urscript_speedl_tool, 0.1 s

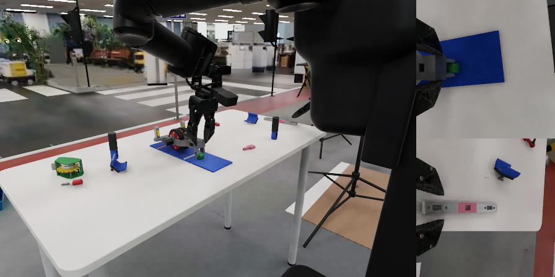R 430 359 1329, -56 71 42, 60 0 80, 40. L -28 334 893, -10 99 10, -77 -1 -64, 40. Camera 403, 0 34 94, 100 0 0

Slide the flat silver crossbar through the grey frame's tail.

speedl(in_tool([0.000, 0.000, 0.000, 0.00, 0.00, 0.00]), a=5) # right
rq_move(148) # right
speedl(in_tool([0.015, 0.001, 0.026, 0.02, -0.26, -0.01]), a=5) # left
rq_move(255) # left
